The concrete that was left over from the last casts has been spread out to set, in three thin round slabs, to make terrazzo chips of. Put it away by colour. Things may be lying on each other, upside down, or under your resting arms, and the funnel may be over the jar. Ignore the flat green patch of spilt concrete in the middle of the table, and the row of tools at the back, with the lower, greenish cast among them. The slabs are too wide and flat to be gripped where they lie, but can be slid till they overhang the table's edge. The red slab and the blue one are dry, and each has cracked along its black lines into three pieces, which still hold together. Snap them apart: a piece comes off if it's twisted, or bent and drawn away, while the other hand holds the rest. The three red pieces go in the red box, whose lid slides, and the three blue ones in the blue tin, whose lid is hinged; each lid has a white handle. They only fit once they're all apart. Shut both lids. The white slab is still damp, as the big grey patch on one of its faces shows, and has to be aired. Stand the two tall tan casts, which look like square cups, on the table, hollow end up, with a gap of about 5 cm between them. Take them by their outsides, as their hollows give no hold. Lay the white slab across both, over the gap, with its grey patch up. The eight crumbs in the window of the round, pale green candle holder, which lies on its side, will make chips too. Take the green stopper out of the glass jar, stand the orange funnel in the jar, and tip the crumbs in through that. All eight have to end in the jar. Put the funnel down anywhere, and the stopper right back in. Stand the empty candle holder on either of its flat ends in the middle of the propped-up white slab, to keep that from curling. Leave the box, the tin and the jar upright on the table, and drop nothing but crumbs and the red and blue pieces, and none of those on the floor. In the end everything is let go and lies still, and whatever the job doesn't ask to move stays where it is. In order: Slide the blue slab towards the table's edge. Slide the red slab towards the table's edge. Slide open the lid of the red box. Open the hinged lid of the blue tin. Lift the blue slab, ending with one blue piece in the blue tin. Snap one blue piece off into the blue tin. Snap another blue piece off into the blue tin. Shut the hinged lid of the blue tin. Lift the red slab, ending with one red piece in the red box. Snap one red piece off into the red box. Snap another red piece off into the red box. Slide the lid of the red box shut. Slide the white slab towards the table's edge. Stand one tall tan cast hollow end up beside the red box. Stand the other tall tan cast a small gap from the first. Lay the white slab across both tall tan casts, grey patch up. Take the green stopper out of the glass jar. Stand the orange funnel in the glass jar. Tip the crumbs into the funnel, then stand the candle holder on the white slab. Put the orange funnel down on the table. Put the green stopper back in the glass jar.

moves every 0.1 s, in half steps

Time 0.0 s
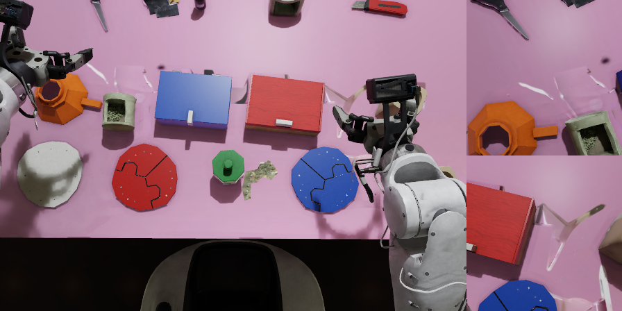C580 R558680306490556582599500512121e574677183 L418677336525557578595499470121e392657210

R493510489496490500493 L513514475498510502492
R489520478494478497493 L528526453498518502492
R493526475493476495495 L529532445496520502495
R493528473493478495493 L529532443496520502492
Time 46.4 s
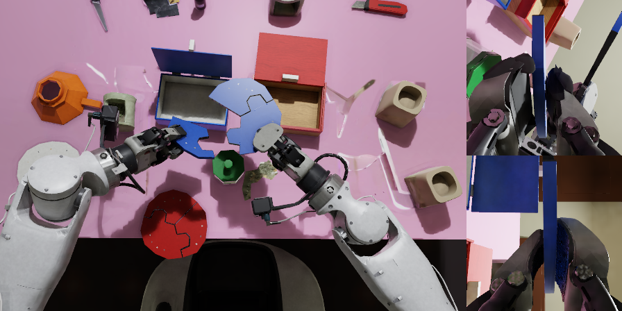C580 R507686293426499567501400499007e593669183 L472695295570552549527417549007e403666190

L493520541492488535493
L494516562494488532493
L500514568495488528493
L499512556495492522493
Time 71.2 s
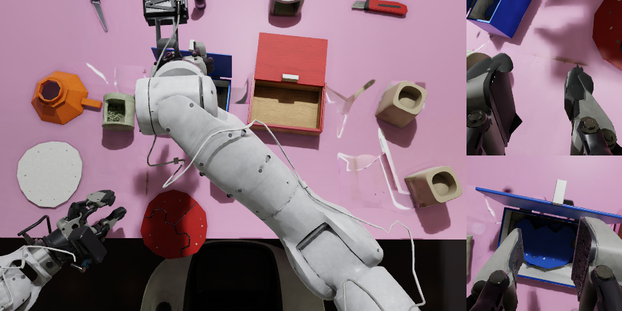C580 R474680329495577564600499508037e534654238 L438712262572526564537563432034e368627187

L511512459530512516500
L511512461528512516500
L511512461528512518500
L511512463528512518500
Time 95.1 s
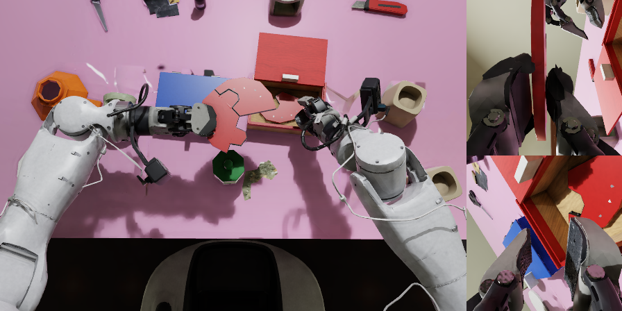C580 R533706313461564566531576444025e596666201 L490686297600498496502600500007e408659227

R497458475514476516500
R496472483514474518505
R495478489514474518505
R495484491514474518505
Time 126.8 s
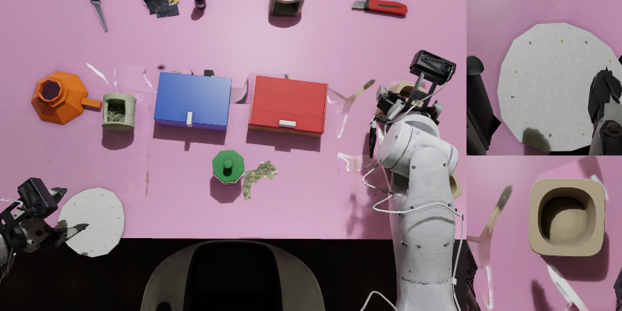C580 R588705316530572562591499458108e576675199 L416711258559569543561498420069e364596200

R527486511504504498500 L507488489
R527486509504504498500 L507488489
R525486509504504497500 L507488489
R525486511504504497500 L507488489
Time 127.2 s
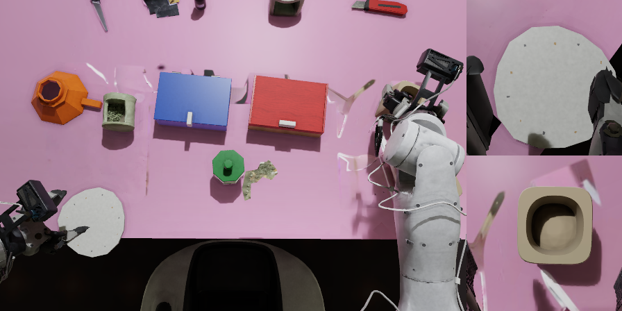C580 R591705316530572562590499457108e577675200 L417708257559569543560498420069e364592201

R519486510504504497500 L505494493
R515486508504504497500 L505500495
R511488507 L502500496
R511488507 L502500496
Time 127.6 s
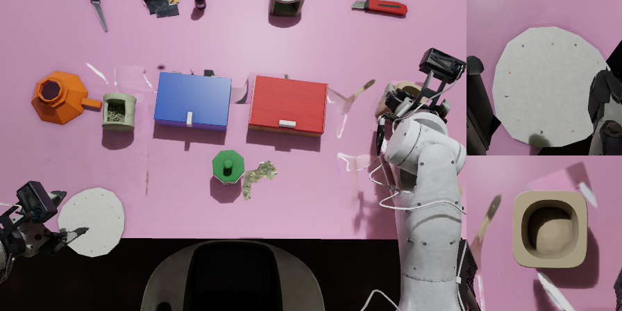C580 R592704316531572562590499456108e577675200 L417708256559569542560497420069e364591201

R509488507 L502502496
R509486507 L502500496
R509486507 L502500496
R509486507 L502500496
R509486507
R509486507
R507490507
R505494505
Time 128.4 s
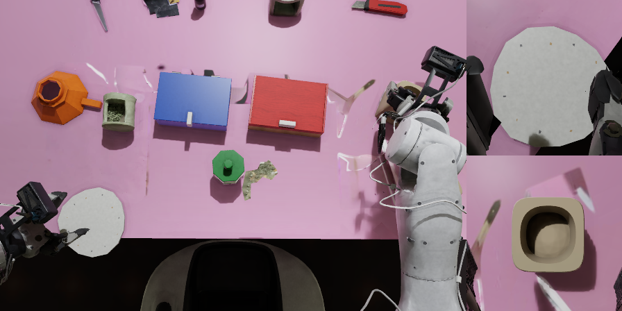C580 R593703317532571563589499455108e577675200 L418708256559569542560497420069e364591201

R504496502
R502498500
hold
L507502495
L513504492
L515504490
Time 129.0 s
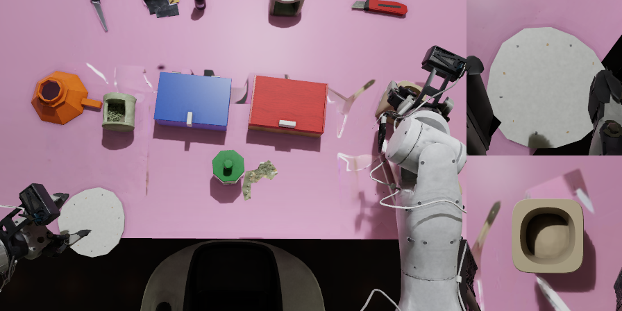C580 R593703317532571563589499455108e577675200 L419708255559569542561497420069e364591201

L515504490
L515504490
L515504490
L513504492
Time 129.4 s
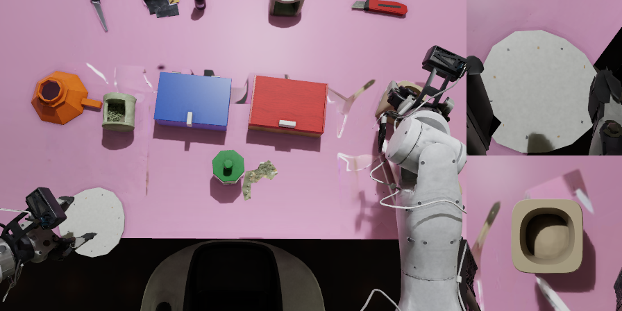C580 R593703317533571563589499455108e577675200 L421708253559569542561497420069e364592201

L507502495
L502502496
hold
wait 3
L489518521
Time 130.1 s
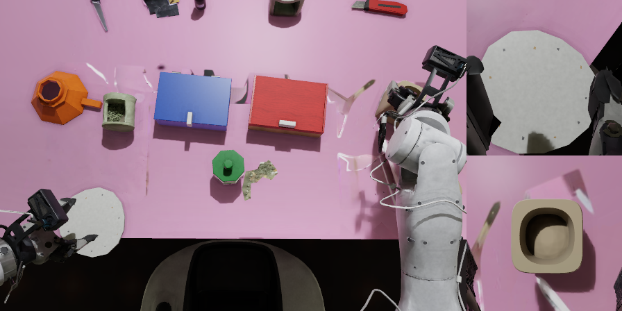C580 R593703317533571563589499455108e577675200 L422709253559569542560497420069e364594200

L479538542
L473538553
L476536549
L479536544
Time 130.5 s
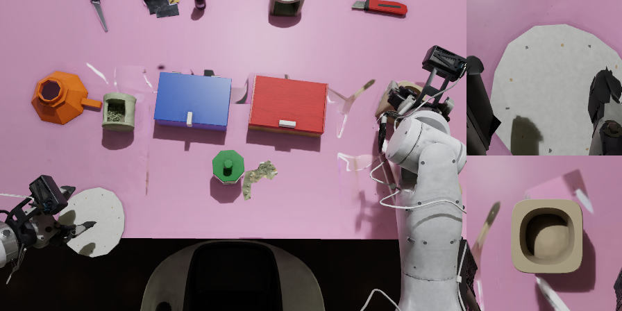C580 R593703317533571563589499455108e577675200 L418718260559569541560496420069e363605197

L481532540
L484524534
L489514523
L494514513
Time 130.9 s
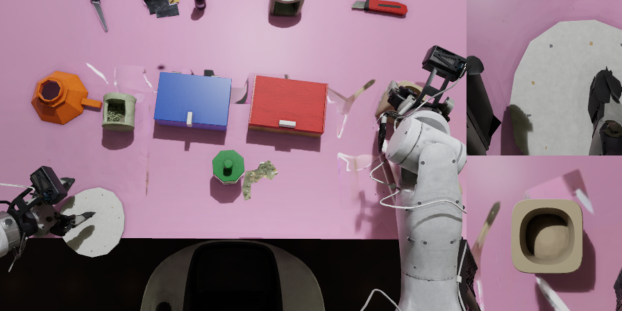C580 R593703317533571563589499455108e577675200 L415723265559569542560497420069e364613195

L497516510
L497516508
L497514506
L497514506
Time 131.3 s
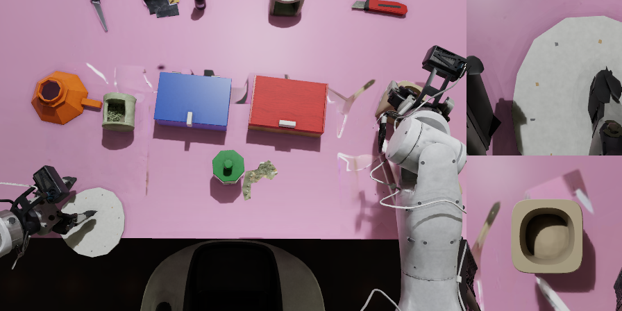C580 R593703317533571563589499455108e577675200 L415726265559569542560497420069e365617195

L498516504
L498514504
L500510504
L500504504
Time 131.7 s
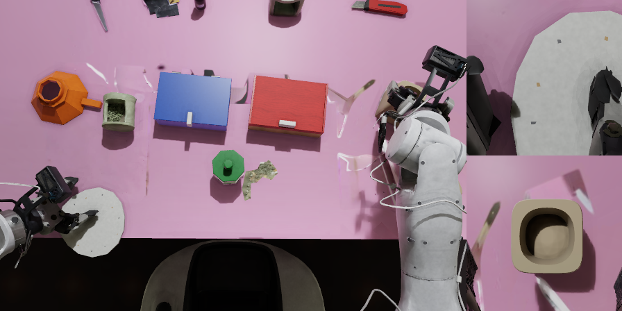C580 R593703317533571563589499455108e577675200 L415728266559569542560497420069e365620194

hold
hold
hold
L514500482
L529500461
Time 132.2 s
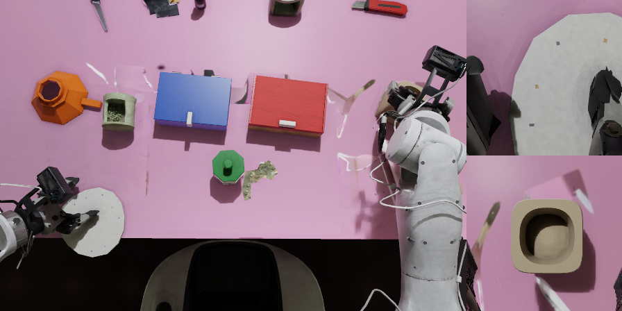C580 R593703317533571563589499455108e577675200 L416728264559569543561498420069e365619194

L524500465
L510500483
L500456498
L500414498
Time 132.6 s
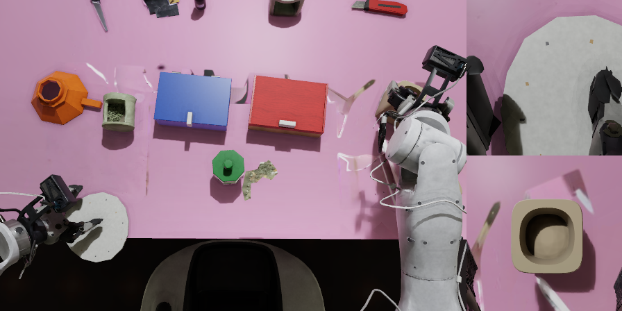C580 R593703317533571563589499455108e577675200 L418723261559569543561497421069e364613195

L515398480
L531404457
L527448459
L513484479
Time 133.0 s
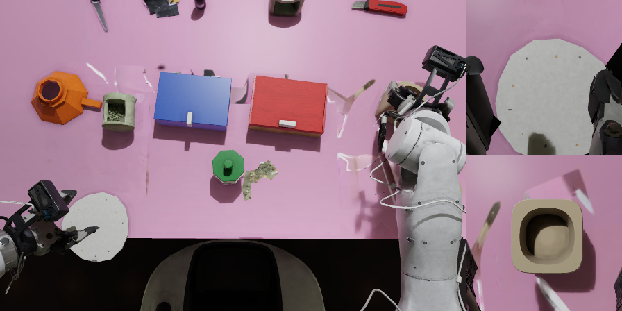C580 R593703317533571563589499455108e577675200 L422708256559569542560497420069e364594201

L501500494
hold
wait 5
R502524504
R503542506
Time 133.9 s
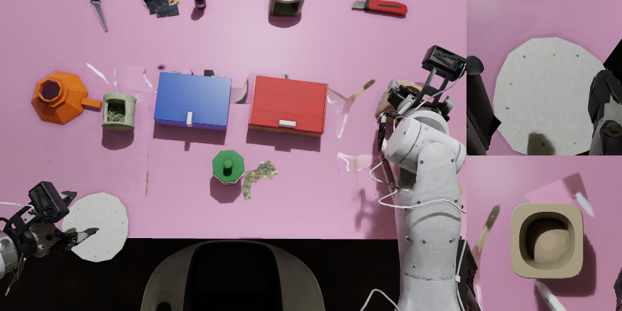C580 R593705318533570564589499455108e576675200 L422708256559569542560497420069e364593201

R503550504
R502536502498502502500
R502528500
R500524502
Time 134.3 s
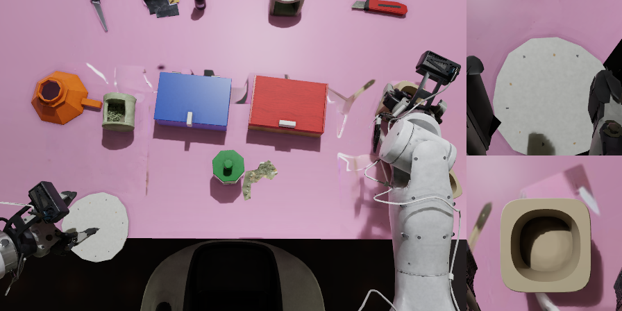C580 R594711319533570563589499454108e575676200 L422708256559569542560497420069e364593201

R500522502
R498520500
R500518500
R500518500
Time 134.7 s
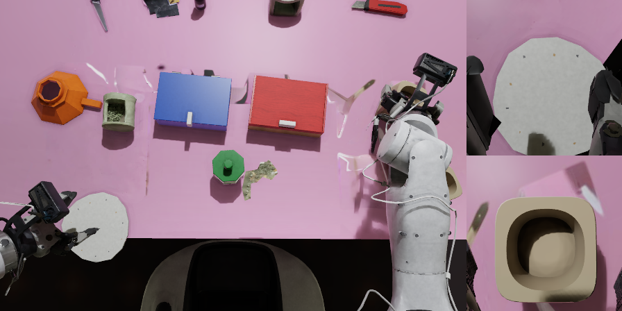C580 R594715319533570563589499454108e574676200 L422708256559569542560497420069e364593201

R500520500
R498518500
R498510500500500502460
R498504500500500502460
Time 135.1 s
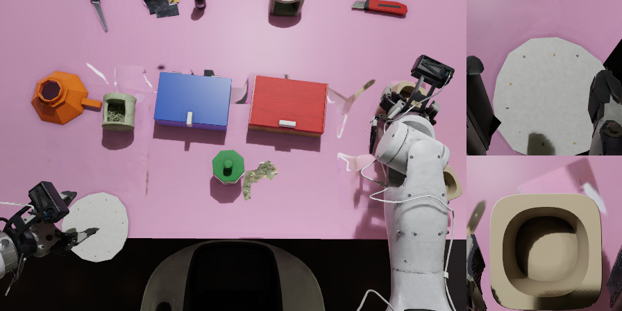C580 R594717319533570563589499454087e573676200 L422708256559569542560497420069e364593201

R500504498500500500460
R500504498500500500460
R500504498498500500460
R500504498498500500460
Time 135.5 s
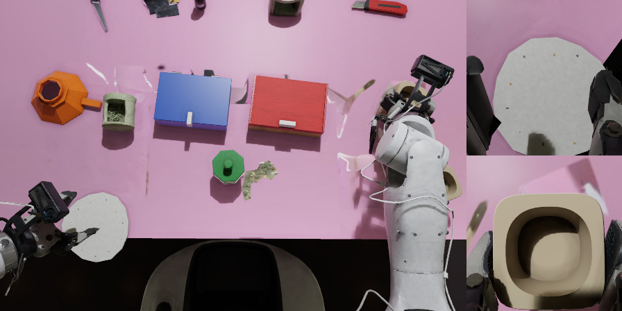C580 R594717319533570563589500454075e573676200 L422708256559569542560497420069e364593201

R500504498498500500460
R500504498
R500504498
R500504498
R500504498
R500504498
R500504498
R500504498
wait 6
R497474494
R493444489500498500490
R477444473504492498490
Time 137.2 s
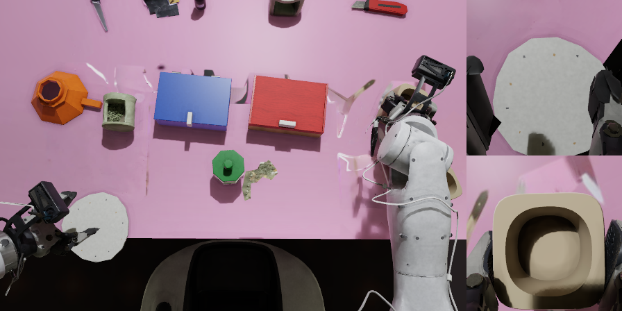C580 R592712316532572562589499455075e574676198 L422708256559569542560497420069e364593201

R465462459506488499490
R454488444502488500490
R470488466504492500490
R468486468504492498490
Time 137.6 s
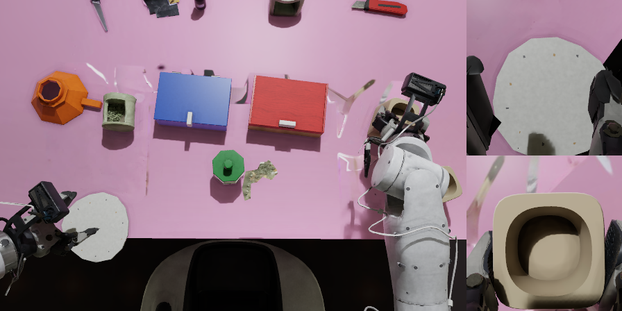C580 R585711307528572564592499461075e575676189 L422708256559569542560497420069e364593201

R461486459504488498490
R450488448504486500490
R468488468504492500490
R463488471504490500490
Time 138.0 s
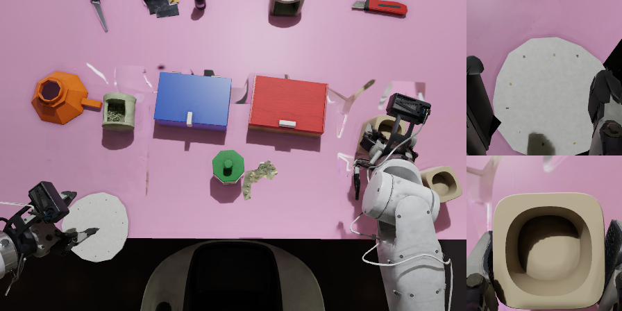C580 R578711298523572566595499468075e575676179 L422708256559569542560497420069e364593201

R452484466504486498490
R439488456502484498490
R461488475504490500490
R458486481504488500490
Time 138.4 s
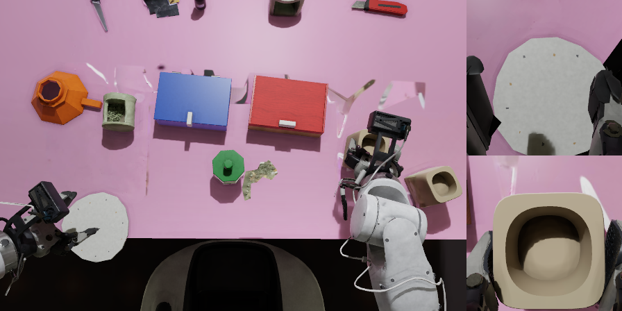C580 R569711291518572567597499476075e575674172 L422708256559569542560497420069e364593201

R446484479504484500490
R429486471504480500490
R456488483504488500490
R453486492504488500490
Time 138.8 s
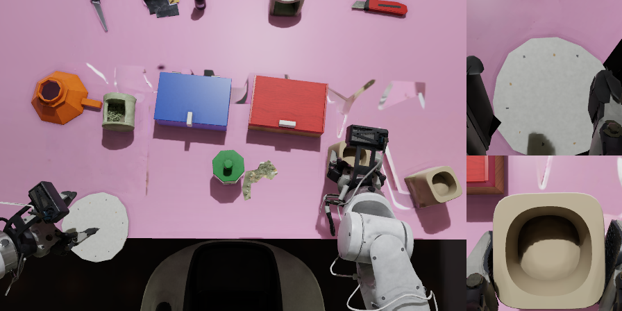C580 R558711286511572569599499486075e575673168 L422708256559569542560497420069e364593201

R438484498504482498490
R420484496504478500490
R450484500504486500490
R452486514506488503490
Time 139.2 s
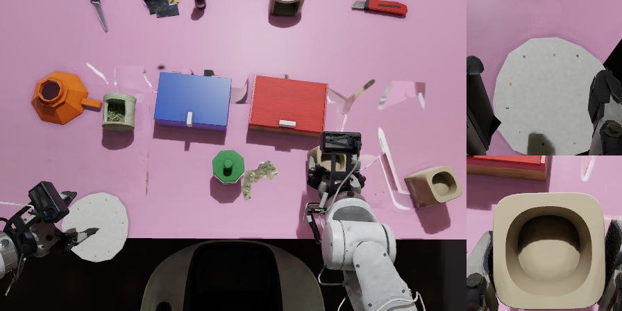C580 R546711284503572569600499497075e575673169 L422708256559569542560497420069e364593201

R445488525506486501490
R440488527504484500490
R453486524504486500490
R472486519506492503490
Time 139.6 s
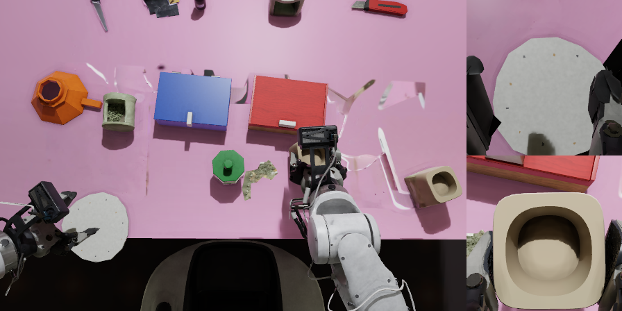C580 R537711287496572569600499507075e573675173 L422708256559569542560497420069e364593201

R486498512
R493508509
R493512507
R491508505
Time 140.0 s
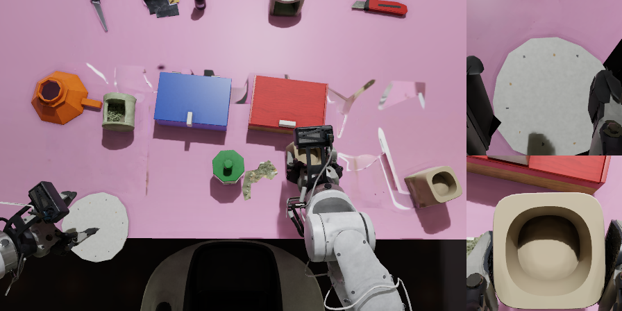C580 R536714288496571570600499507075e573675173 L422708256559569542560497420069e364593201

R493504505502498500490
R493504505
R495502507
R493500509
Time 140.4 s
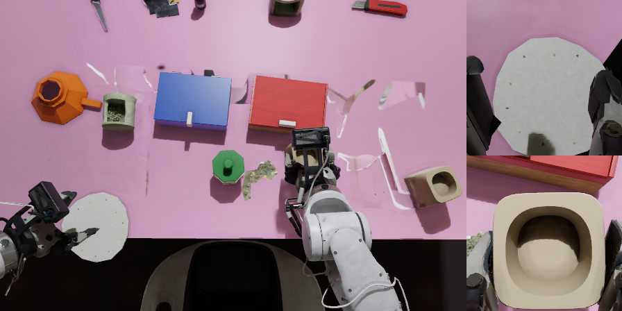C580 R535717288496572570600498508075e572675173 L422708256559569542560497420070e364593201

R493498507
R495496505
R496496503
R496496503
R498496504
R498496504
R498496504
R498496504
R498496504
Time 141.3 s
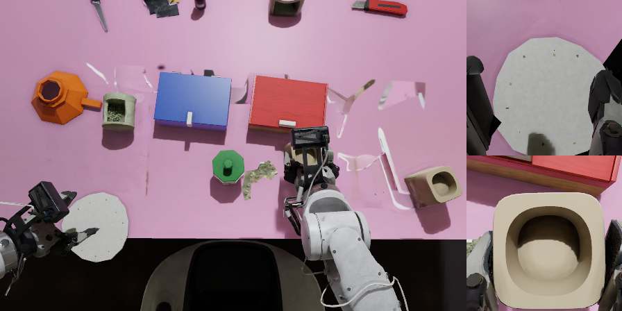C580 R535717289495571570600499508075e572675173 L422708256559569542560497420070e364593201

R498496502
R498496502
R498496502
R498496502
R498496502
R498496502
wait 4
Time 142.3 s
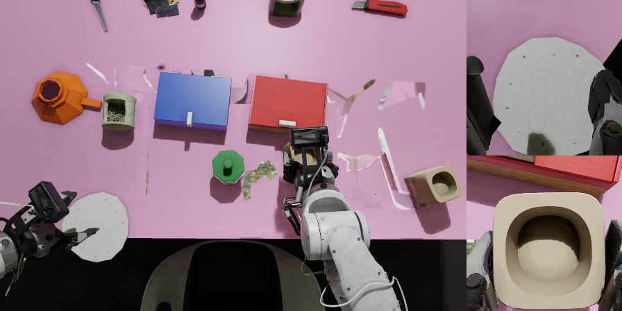C580 R535717289495571570600499508075e572675174 L422708256559569542560497420070e364593201

R502498500502500500526
R502498500502500500526
R502502498500500500523
R503508494496500500506
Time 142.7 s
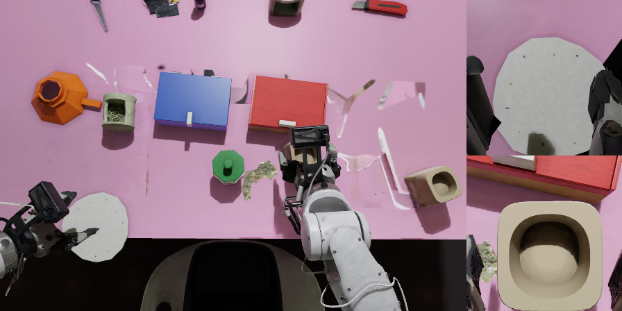C580 R534715290495570571600499508099e572675173 L422708256559569542560497420070e364593201

R503508494
R502508496
R502508496
R502508496
R502508496
R503464488
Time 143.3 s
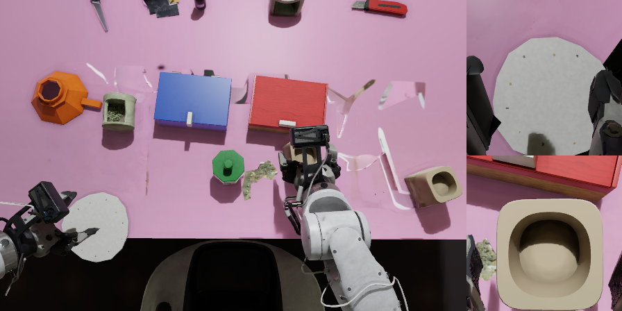C580 R534715289495571570600499508100e573675173 L422708256559569542560497420070e364593201

R504420482
R528420483504496500500
R553448482506494501500
R559474479504496498500
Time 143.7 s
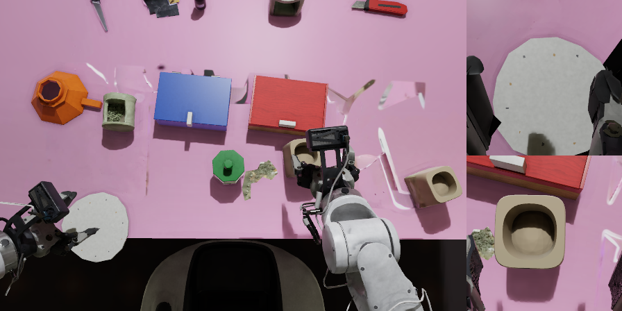C580 R540702286492569572599500511100e579673170 L422708256559569542560497420070e364593201

R561488481504496500500
R567500480504494500500
R577504479502494498500
R575506477502494498500
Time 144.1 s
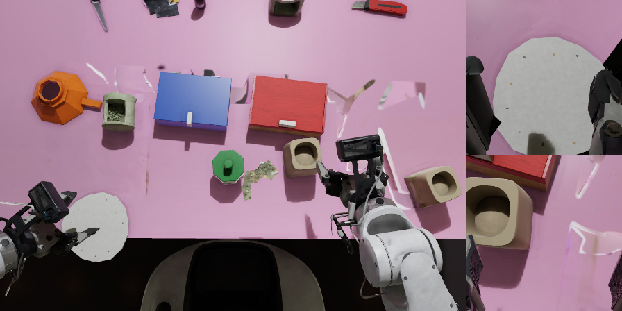C580 R553700283487566574599501516100e587666162 L422708256559569542560497420070e364593201

R577504477502494498500
R575506477502496498500
R577506479504496498506
R577508477502494500506
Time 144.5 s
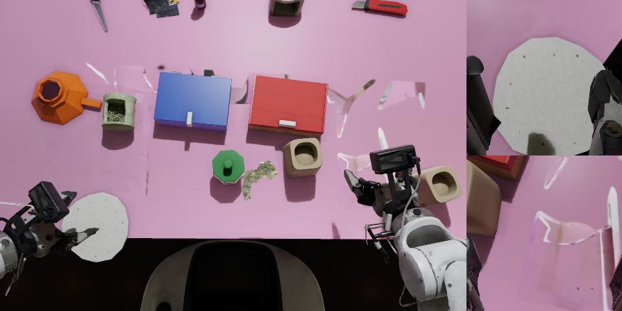C580 R566700279483563575598501522103e592659154 L422708256559569542560497420070e364593201

R579508477500494500500
R579508479502496498500
R579510477502496498500e503476474
R575510477502496500500
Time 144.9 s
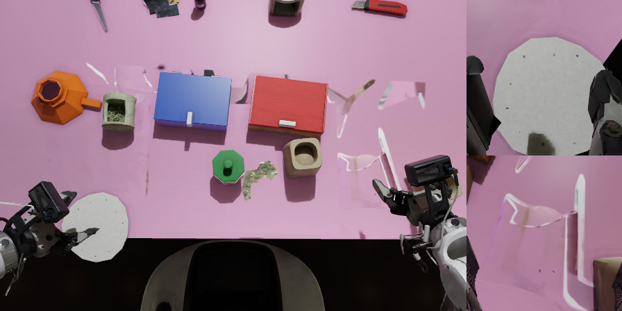C580 R580700276479561576596500527105e595653149 L422708256559569542560497420070e364593201

R579510479502496500500
R577512479502494498500
R573512481502496498500
R548510486
